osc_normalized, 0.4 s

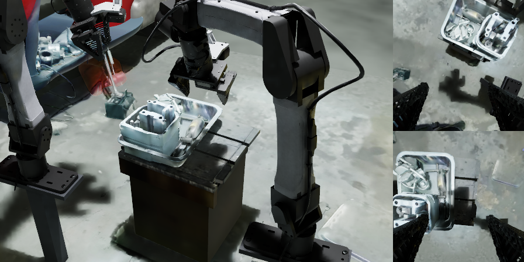R 214 -37 177, 34 -3 -94, -6 -100 1, 93. L 273 261 216, 12 -35 -93, -94 -34 1, 93. Camera -677 -364 751, 76 30 -58, 36 -93 0

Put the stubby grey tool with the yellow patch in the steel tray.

[0.002, 0.002, -0.002, 0.000, 0.000, 0.000, -1.00, 0.000, 0.000, 0.000, 0.000, 0.000, 0.000, -1.00]
